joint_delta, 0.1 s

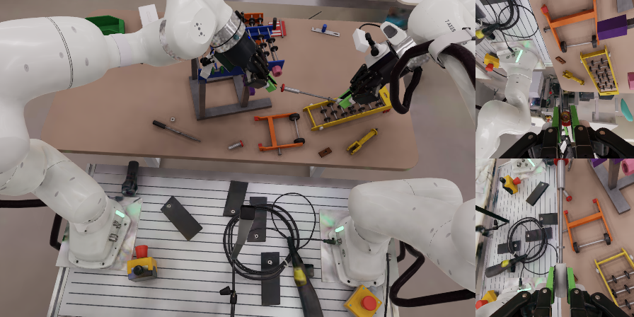R joints 8 -41 -11 -149 29 92 -85, 269 -288 229, -25 59 -77, 94 -4 -34, 14. L joints -32 -15 -16 -129 -50 130 -109, 287 -87 254, -18 -63 -76, 98 -7 -17, 11. Camera -258 -27 1010, 40 1 -92, 6 -100 1

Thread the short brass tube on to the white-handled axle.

R500500500500500500500486 L499502500502498502502489
